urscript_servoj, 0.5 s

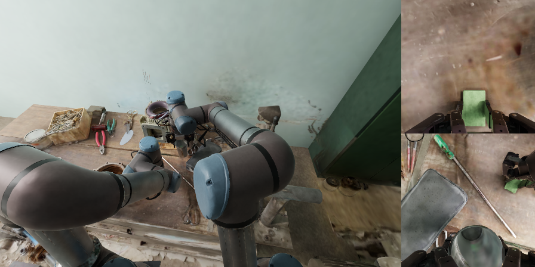R joints 109 -63 85 -111 -90 15, 572 94 145, 0 0 -100, -9 100 0, 68. L joints 67 -79 132 -143 -90 -1, 436 208 15, 0 0 -100, 37 93 0, 36. Camera -56 7 905, 68 -2 -73, -3 -100 0
servoj([1.9109, -1.1028, 1.4827, -1.9404, -1.5688, 0.2612]) # right
rq_move(56) # right
servoj([1.1667, -1.3741, 2.3036, -2.4924, -1.5664, -0.0155]) # left
rq_move(151) # left

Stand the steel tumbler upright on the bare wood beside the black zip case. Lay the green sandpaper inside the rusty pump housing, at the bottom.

servoj([1.9426, -1.0188, 1.5207, -2.0635, -1.5674, 0.2980]) # right
rq_move(171) # right
servoj([1.1661, -1.3743, 2.3060, -2.4972, -1.5655, -0.0156]) # left
rq_move(255) # left
